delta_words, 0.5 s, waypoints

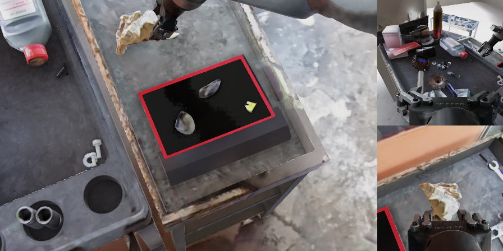R -77 985 556, -39 91 13, 10 -10 99, 51. L -462 691 130, 19 59 78, 98 -5 -20, 102. Camera 865, 0 95 32, 100 0 0

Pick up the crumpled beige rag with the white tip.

R right 22 up 77 near 29 tipnear 2 cw 13 tipright 2 close 41
